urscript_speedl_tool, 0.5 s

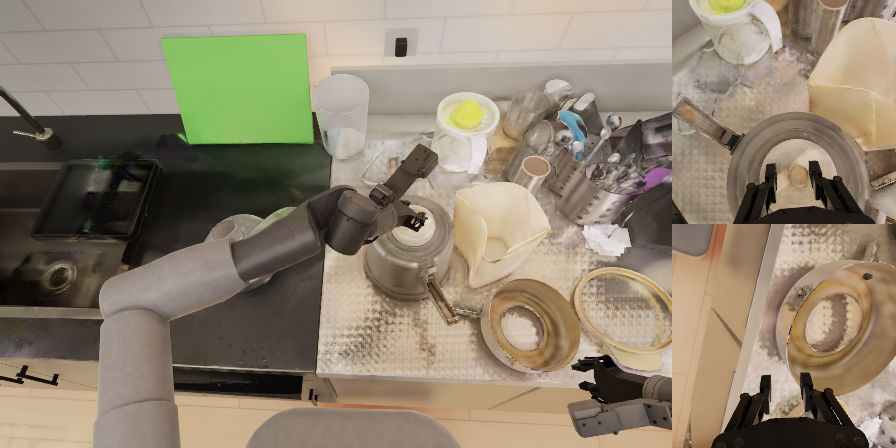R 392 797 132, -25 90 35, -27 -42 87, 28. L 106 684 429, 49 71 51, 72 1 -69, 32. Camera 911, -6 86 51, 100 7 0

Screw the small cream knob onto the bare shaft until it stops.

speedl(in_tool([0.000, 0.000, 0.000, 0.00, 0.00, 0.00]), a=5) # right
rq_move(155) # right
speedl(in_tool([-0.001, 0.004, 0.001, 0.09, 0.01, -0.09]), a=5) # left
rq_move(157) # left
